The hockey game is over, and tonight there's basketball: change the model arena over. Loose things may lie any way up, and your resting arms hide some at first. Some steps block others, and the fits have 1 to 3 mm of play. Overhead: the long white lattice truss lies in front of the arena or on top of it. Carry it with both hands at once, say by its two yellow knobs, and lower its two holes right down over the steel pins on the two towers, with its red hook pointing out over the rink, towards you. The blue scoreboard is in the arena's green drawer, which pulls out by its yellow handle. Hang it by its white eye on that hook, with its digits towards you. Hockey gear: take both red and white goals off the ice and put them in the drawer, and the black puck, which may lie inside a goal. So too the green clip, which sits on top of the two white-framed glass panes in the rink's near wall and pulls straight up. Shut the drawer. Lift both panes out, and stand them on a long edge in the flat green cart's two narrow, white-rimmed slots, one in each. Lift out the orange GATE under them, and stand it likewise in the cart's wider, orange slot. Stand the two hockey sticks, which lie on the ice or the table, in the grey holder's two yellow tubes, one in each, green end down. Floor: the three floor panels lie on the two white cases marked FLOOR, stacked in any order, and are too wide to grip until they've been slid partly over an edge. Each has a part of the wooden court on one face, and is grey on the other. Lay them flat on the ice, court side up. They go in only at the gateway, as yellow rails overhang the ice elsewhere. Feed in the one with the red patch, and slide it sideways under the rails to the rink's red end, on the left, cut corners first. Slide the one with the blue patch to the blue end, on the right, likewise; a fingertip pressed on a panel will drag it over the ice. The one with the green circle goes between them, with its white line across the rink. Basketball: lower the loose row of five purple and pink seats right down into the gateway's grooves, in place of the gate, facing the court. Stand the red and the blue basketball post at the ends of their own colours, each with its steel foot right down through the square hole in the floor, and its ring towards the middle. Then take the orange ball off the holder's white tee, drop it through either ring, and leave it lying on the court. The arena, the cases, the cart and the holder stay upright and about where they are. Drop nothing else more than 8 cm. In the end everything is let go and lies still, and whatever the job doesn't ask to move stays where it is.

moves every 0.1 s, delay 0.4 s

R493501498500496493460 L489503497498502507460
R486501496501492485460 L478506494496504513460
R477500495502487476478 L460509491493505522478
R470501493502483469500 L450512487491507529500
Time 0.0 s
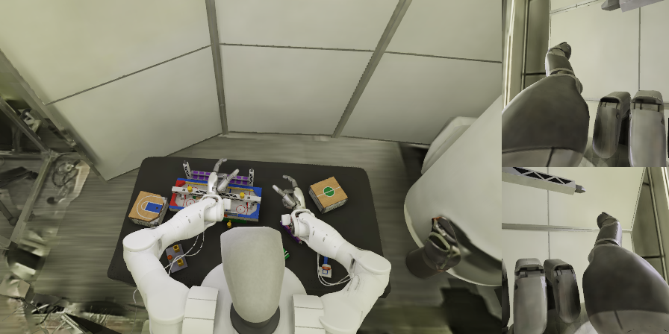C558 R532790408418493556455449427095e601756305 L480778422579487560450543575095e409752322

R468500493502482467500 L444512487491507531500
R468501493502481467500 L446512487490508530500
R467500493502481467500 L447511487490508530500
R466500493502481467500 L447511487491507530500
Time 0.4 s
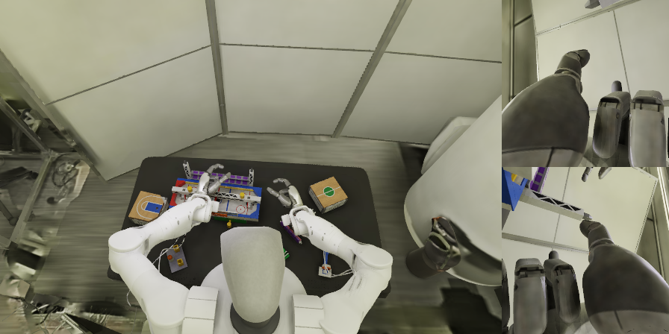C558 R524791406411516542455463419050e601748310 L469782418584513553446537576050e399741318

R466500493502481468500 L448512487491507530500
R467500493502482468500 L449512487491508530500
R476500494502487476500 L462508491493505521500
R484500496502491485500 L475505494496503513500
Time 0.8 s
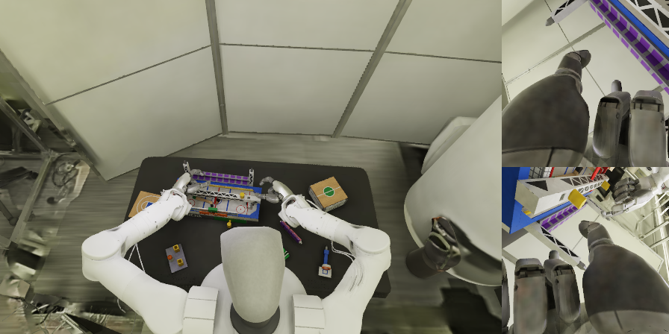C558 R512792402419554522465484408048e597735318 L450786412575552540442525578049e389726310

R493501498501496493500 L489503497498502507500
R497499500 L497500499
hold
hold
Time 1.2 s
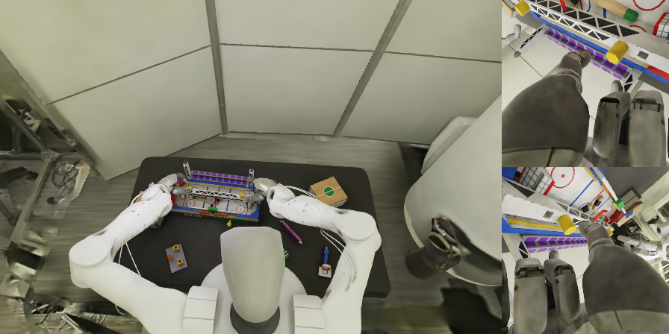C558 R499792399446584507486499401048e585721327 L430791407551582524443512581049e385720304

hold
R497506502 L501507502
R493511503 L503513504
R489516501 L507516504
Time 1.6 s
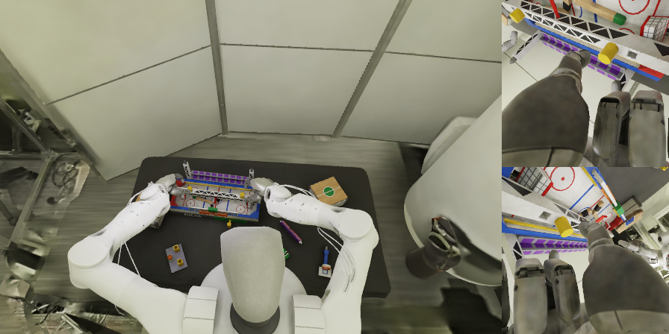C558 R497792398451587506489501401048e582720329 L428791406547586521444510582049e385720304

R488518501 L509518504
R492513500 L507512503
R496506500 L504506501
R499502501 L502502501
hold
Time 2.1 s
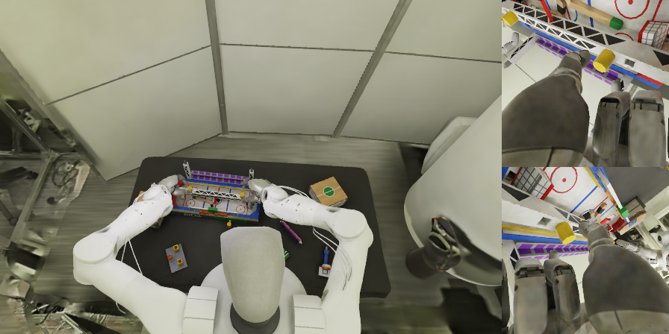C558 R494797400451587506489501401048e579722330 L429797407546586521444510582049e387721307

hold
hold
R500500500499500500460 L500500500500500500460
R500500500499500500460 L500499500500500500460
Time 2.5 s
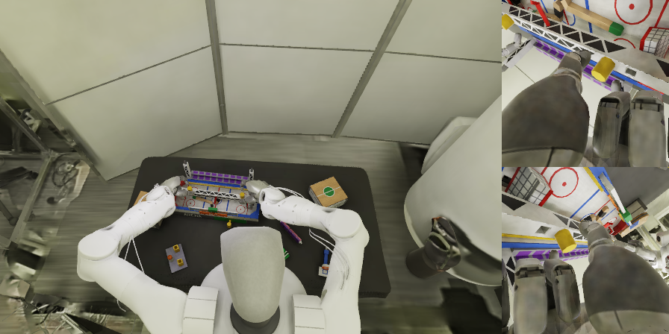C558 R492800400451587506489501401048e577724331 L431799408546586521444510582049e388722309

R500500499500500500482 L499500500500500500481
R499500499500499500486 L499500500500500500484
R499500500500499500486 L499500500500500500484
R500500500500500500486 L499500500500500500484
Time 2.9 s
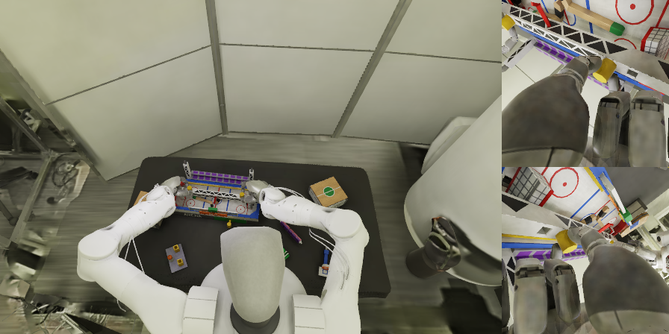C558 R492800400451587506489501401019e577724331 L431799408547586521444510582020e388722309

hold
hold
hold
hold
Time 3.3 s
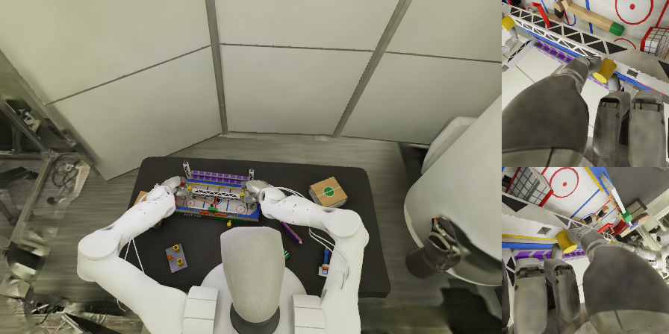C558 R492800400451587506489500401017e577724330 L431799408547586521444510582018e388722309

R500491500 L500491500
R500482500 L500481500
R501467502 L500466503
R501457503 L501456504
R502451508 L501450507
R502449510 L501449509
R503450512 L503450512
R503452514e497474496 L503451514
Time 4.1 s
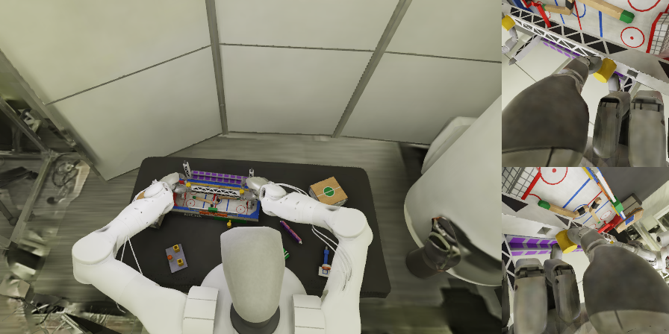C558 R492790400451587505489500401017e579719330 L431789408546586520444511582018e386719307

R504468523e489483501 L504467523
R505483532 L505483531
R505498532 L506497531
R505505530 L506504530e523493526
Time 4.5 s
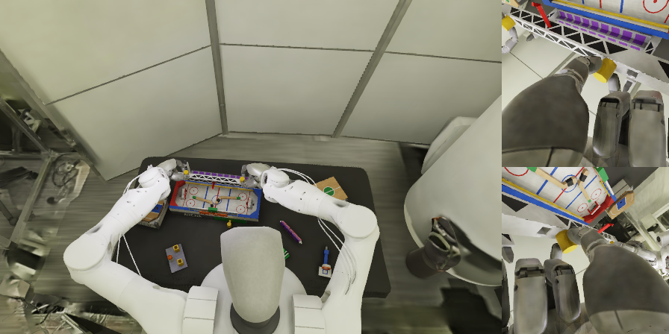C558 R493771403451587505490500401017e581710328 L432771411547586520444511582019e385715304

R504506521 L505506522e518493519
R502504514 L503502515
R501502507 L501501507
R501501502
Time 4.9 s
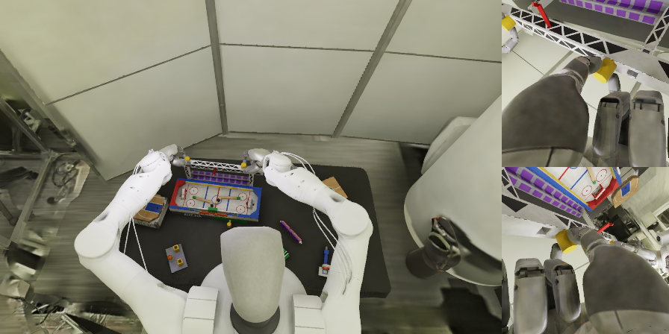C558 R494763416451587505490500401017e574708330 L433763424547586521444511582019e392712313

hold
hold
R501501500 L501501501501499500490
R501503500501500500490 L501503501502500499490
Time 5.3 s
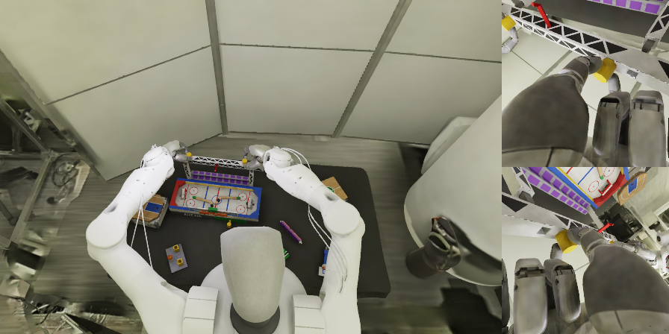C558 R495764421451587506489500401017e570711331 L434764429547586521444511582019e397711319

R501506500 L500505501
R500507500501500500490 L500507501
R500508501 L500508501
R500509501 L500509500
R500509500 L500509500
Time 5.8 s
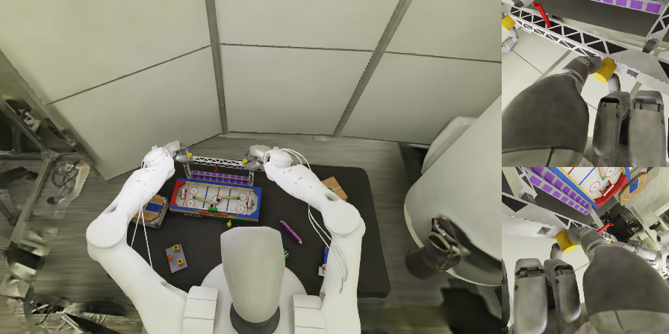C558 R495765422451587506489501401017e570711332 L434765430547585522444510582019e397712319

R500508500 L500509500
R500506500 L500506501
R500504500 L500504501
hold
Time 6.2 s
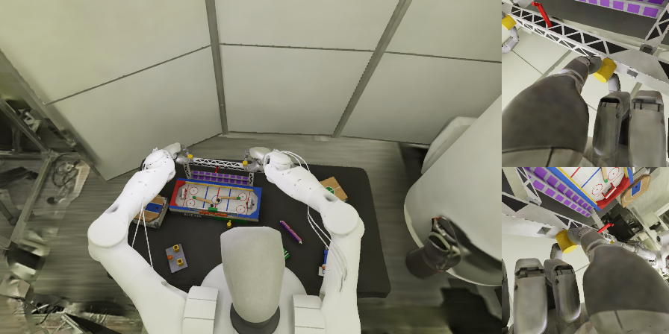C558 R495769422451587507489502401017e570713332 L434769430547585522444510582019e397713319

hold
hold
hold
R499500500500500500529 L499500500501499500528
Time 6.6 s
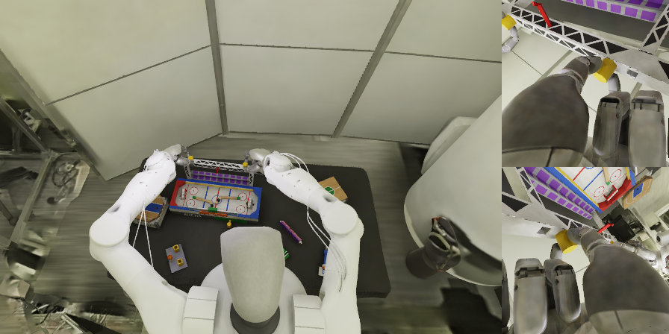C558 R496771422451587507489502401017e570714332 L435771430547585522444510582019e397714320

R499500500500500500529 L499500500501499500528
R500500500500500500522 L500500500500500500521
hold
hold
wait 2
